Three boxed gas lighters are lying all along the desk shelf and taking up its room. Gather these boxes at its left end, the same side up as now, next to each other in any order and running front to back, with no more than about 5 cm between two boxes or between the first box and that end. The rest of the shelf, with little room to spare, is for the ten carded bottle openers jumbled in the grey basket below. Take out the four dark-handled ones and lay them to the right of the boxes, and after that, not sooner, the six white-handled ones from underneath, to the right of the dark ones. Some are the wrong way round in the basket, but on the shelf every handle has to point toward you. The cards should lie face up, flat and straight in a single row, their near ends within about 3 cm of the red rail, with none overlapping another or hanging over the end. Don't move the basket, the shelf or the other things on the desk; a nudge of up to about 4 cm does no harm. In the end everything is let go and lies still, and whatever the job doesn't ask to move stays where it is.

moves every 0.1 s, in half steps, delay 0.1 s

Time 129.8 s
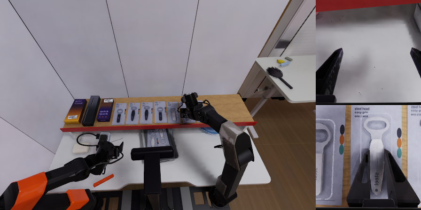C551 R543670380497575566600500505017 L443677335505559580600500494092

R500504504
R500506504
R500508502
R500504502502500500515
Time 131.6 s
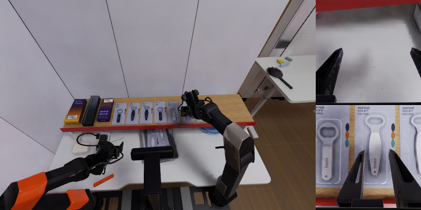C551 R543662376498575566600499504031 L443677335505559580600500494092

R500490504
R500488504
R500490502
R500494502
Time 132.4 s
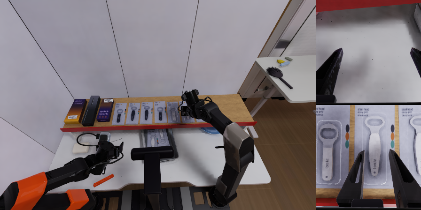C551 R543661376497574567600499505038 L443677335504559581600500495092

R554490446502488502540 L554512506498496502500
R563482445506488502528 L558512507498498502500
R563482445506490502516 L558512507500498502500
R563484443506492502505 L558512507500496502500
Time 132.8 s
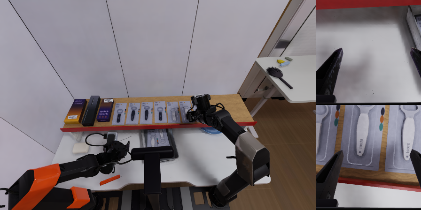C551 R551661367490574567599499515089 L451678336501559581600499499092

R563486445506490502500 L558512507
R563490445506490502500 L558512507498498502500
R564494449506492502500 L556512506500496500500
R564500449506490502500 L558512507500496502500
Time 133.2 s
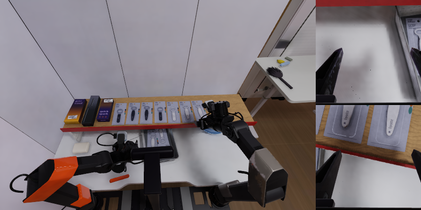C551 R562660356481572566596500527092 L463680338498559581600499503092

R566510451506490500500 L556512504498496502500
R568518455506492500500 L556512506500496502500
R567528459504494502500 L558510507500496502500
R567534463504496502500 L558512505500496502500
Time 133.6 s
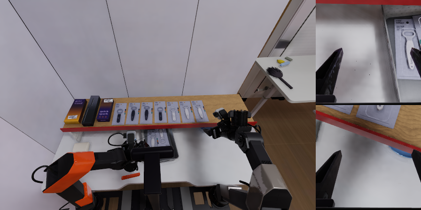C551 R572663347472570566592499540092 L472682339494559580600499507092

R565536469502496502500 L558512507500496500500
R561538471500496502500 L556512506500496500500
R556538474498496502500 L556512506
R554540476496496504500 L556512506500496502500
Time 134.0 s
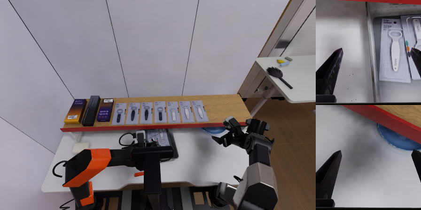C551 R580668342467568566588496548092 L481684341492559580599499511092

R550540478496496506500 L556512506
R550540478496498506500 L558512505500496502500
R544536479497498508500 L554510504500494500500
R537532483497498508500 L548510504
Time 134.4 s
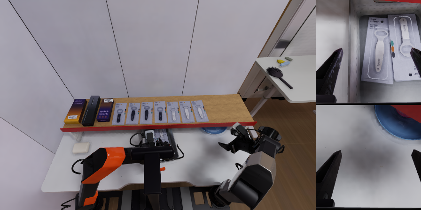C551 R588674338463568563584495555092 L491686342489559580599499515092

R531526486496498506500 L538508503
R525522490498498506500 L528506502500498500500
R521516492 L522504502
R519514491498500506500 L520504502
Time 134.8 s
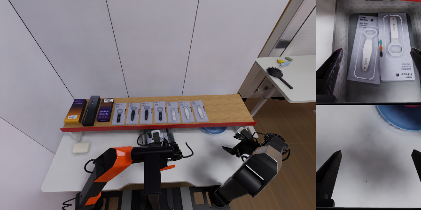C551 R594679335459568561581497558092 L498687343487560579599499517092

R515512493 L518504499
R514512495500500504500 L516504499500498500500
R514510495500498502500 L516504499
R513510493 L516504499
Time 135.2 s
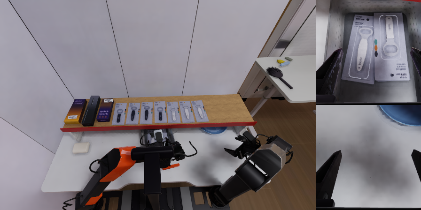C551 R596681333457567560580498560092 L500688343486560579598499518092

R510506497 L510502499
R506502498 L504500498
hold
hold
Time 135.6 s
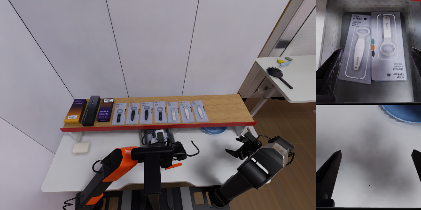C551 R597682333456567560580499560092 L501688343486560579598499518092

hold
hold
hold
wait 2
L505514512502504500460
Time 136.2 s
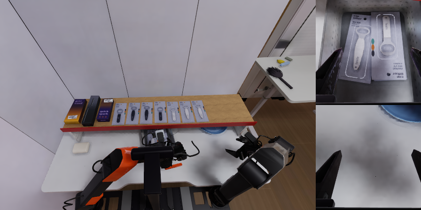C551 R597682333456567560580500559092 L501688343486560579598499518092

L510526525504508500460
L508534531504510502460
L505534535504508502477
L505532537506508500489
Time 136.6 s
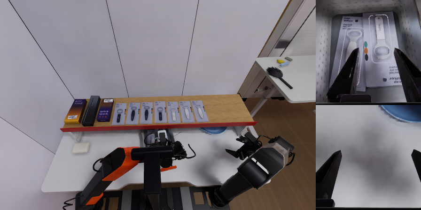C551 R597682333456567560580500559092 L505693348492557582599500510039

L507534537506510500500
L505538537504512500500
L505538537504512500500
L500544528502506500500
